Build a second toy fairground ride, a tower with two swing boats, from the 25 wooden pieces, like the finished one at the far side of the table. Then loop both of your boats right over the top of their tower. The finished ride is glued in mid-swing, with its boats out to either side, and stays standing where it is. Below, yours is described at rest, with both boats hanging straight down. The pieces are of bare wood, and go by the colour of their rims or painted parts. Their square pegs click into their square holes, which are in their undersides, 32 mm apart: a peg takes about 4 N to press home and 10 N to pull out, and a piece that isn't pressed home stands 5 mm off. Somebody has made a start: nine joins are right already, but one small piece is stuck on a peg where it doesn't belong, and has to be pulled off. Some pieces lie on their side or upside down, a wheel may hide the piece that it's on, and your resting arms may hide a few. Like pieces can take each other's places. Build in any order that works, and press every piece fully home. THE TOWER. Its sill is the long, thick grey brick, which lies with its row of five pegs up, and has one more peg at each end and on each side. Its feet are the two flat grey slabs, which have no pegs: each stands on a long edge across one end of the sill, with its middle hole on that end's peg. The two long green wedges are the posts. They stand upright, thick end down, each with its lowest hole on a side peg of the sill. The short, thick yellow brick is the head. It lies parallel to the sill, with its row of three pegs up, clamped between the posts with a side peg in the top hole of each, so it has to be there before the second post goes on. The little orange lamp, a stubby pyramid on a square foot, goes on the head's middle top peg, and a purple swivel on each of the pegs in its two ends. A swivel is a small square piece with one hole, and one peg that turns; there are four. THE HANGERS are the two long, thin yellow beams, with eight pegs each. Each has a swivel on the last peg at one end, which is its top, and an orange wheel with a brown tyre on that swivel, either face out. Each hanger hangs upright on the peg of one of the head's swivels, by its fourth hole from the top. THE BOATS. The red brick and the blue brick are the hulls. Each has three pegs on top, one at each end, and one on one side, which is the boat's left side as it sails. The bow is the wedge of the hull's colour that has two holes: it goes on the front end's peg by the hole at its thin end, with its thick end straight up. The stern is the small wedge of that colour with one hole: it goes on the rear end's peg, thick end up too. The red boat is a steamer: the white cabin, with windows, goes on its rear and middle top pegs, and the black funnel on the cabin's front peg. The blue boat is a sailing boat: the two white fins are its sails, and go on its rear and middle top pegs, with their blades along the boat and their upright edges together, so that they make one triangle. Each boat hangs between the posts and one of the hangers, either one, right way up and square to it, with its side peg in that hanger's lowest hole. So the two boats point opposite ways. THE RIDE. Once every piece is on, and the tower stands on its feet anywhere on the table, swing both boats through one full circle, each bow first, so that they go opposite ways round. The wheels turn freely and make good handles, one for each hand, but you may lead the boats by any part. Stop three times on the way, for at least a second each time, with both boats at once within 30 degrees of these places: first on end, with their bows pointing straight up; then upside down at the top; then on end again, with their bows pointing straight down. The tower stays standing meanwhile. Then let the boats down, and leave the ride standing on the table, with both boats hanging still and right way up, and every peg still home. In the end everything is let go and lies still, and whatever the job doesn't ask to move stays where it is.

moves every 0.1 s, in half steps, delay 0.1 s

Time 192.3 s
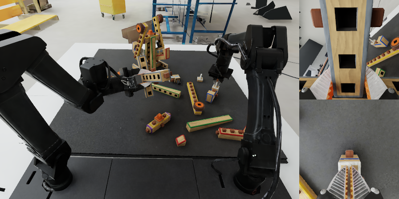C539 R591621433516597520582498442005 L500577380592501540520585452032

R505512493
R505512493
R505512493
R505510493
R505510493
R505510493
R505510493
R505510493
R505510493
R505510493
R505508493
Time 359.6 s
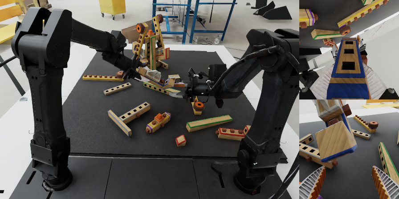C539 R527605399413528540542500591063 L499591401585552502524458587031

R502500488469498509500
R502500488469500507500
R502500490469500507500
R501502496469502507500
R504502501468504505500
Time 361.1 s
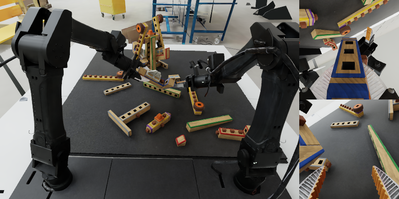C539 R531606410419542541556534576063 L499591401585552502524458587031

R517540528457520490500
R520544531456522487500
R525544535454524485500
R526546533453526482500
R528548534452528479500
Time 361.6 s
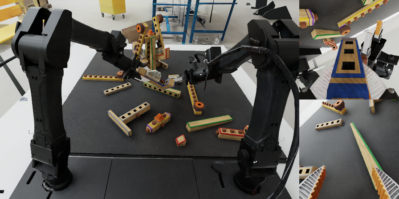C539 R534607420428554544567541562063 L499591401585552502524458587031

R528550532452528479500
R530550529453528478500
R532550523454528476500
R534550517454528474500
R535548516457530473500
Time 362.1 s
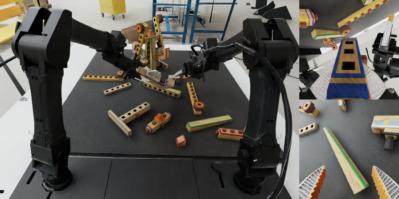C539 R541609433443569545582541541063 L499591401585552502524458587031

R535546509458530471500
R535546505456530468500
R537544499457528466500
R538542495458530465500
R544542485457530462500
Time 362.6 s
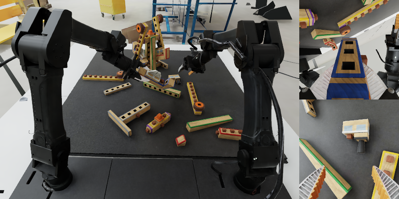C539 R548609443464582544593531518063 L499591401585552502524458587031

R549540478458532458500
R553540467459530456500
R557540458459530452500
R543558454463520462500
R531570454470510471500
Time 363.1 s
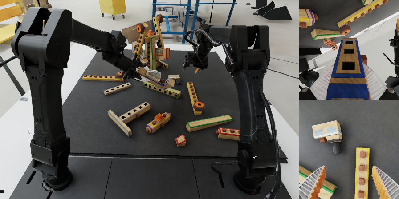C539 R557609446491592538599511497063 L499591401585552502524458587031

R518578453475502482500
R510578457477500487500
R505570464481498488500
R503558475487498491500
R502556479488496491500
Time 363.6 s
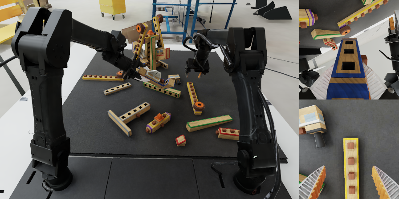C539 R560616442500595531600502493063 L499591401585552502524458587031

R499554480488496491500
R499556480488496491500
R499554480488494493500
R498552478488494493500
R496548477488494493500
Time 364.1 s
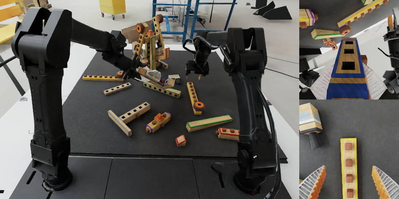C539 R561618443501595532600501493063 L499591401585552502524458587031

R496546477487494495500
R495542479487494495500
R495540479487494495500
R495540479487494495500
R496540477487494495500
R496540477487494495500
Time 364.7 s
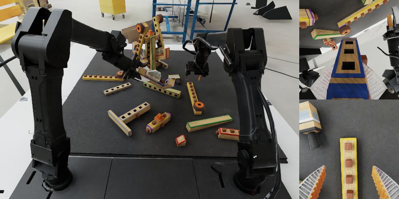C539 R561619442501595531600501492063 L499591401585552502524458587031

R497536480488496493500
R496532481490496494500
R496530481490494494500
R496528481491496496500
R496528481491496496500
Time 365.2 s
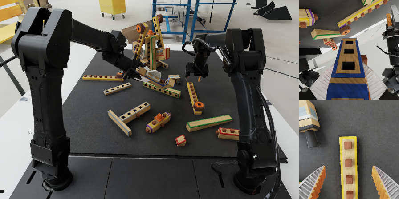C539 R561621442502595530600500493063 L499591401585552502524458587031

R496528481491496496500
R498526482491496496500
R498524484491496496500
R497522486491496496500
R497520486493496495500
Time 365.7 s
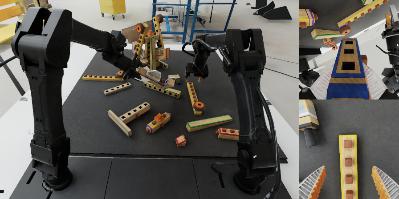C539 R561622441502596529600500493063 L499591401585552502524458587031

R497518486493496495500
R496516488493496495500
R498514489494496498500
R498514489494496498500
R500514489494496498500
R500514489494496498500
R500514489494496498500
R500514489494496498500
R500514489494496498500
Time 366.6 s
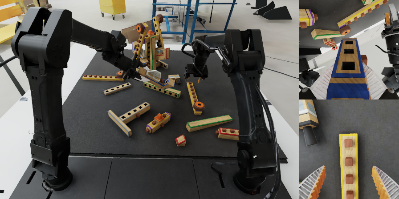C539 R561623441502596529600499493063 L499591401585552502524458587031

R500512489494496498500
R499512491494498498500
R498508493
R498508493
R498504493
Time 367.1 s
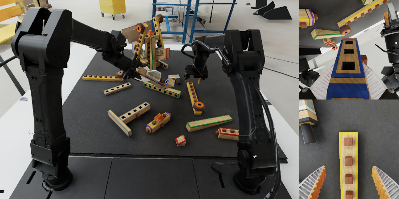C539 R561624441503596528600499495063 L499591401585552502524458587031

R498502493
R498502493
R498502493
R498502493
R499508497496500499483
R500514500498500499483
R499512502498500499490
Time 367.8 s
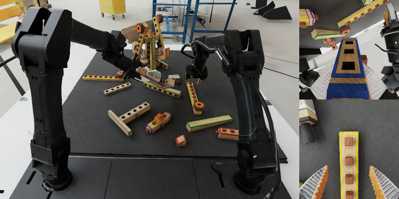C539 R560624440503596527600499495052 L499591401585552502524458587031

R500512506
R500512506
R501508509
R499504513
R499502515
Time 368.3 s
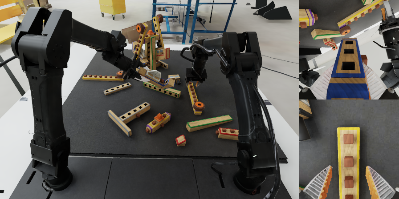C539 R560628439503597524600498495047 L499591401585552502524458587031

R499498515
R500492517506500500500
R500488517508500501500
R500488517508500501500
R500488517506500500500
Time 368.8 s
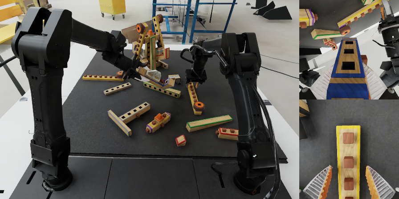C539 R560630439503597524600498495047 L499591401585552502524458587031

R499490515
R499490513
R499488513
R499488513
R499488513
R499490513
R499490513
R499488513
R499490513
R499488513
R499490513
R499490513
R499488513
R499488513
R499488513
R499490513
R499488513
R499490513
R500492511
R501494509
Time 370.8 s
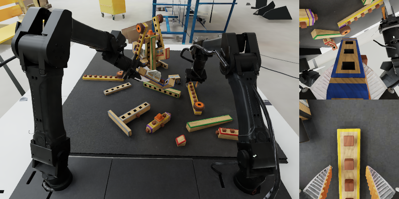C539 R560629440503597525600498495047 L499591401585552502524458587031

R500496506
R500496506
R500496506
R500496506
R500496506
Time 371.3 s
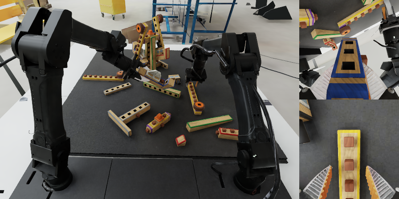C539 R560629440503597525600498495047 L499591401585552502524458587031

R500496506
R500496506
R500496506
R500498504
hold
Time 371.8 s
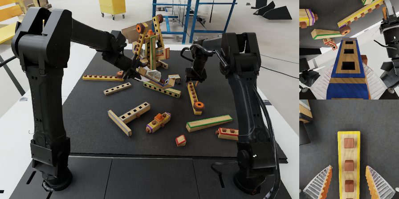C539 R560629441503597526600498495047 L499591401585552502524458587031

hold
R500506506
R501512509501500498500
R500520511
R501522509
R499518508
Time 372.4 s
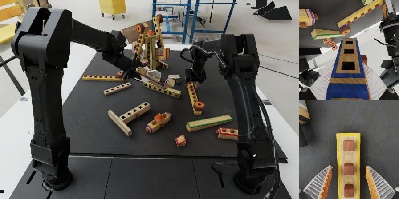C539 R560631442504597525600498495047 L499591401585552502524458587031

R498514510
R500512511
R500512511
R499510508
R499508508
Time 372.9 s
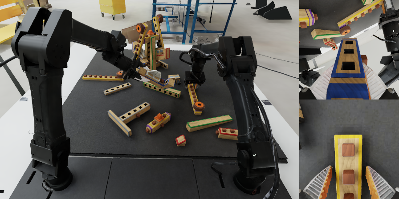C539 R560634442504597525600497495047 L499591401585552502524458587031

R499504508
R500500506
R500500506
R500498504
R500498504
R500498504
R500498504
R500498504
R500498504
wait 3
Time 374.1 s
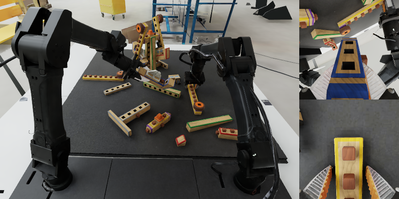C539 R560635443504597526600498495047 L499591401585552502524458587031

hold
hold
R500502500500500500474 L500472496508506501490
R500500500500500500474 L499442491516510504490
R500500500500500500485 L499412487524514505490
R500500500500500500490 L500420489525512503490
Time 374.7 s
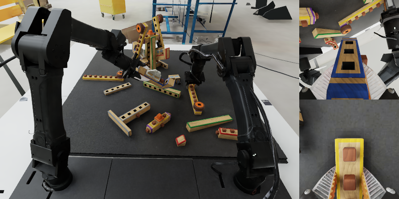C539 R560635443504597526600498495031 L499588401585552501526456586031

R500500500500500500490 L497420480526512506490
R500500500500500500490 L493428474522512509490
L492420471526514510490
L493436478522512509490
L490434470528516511490
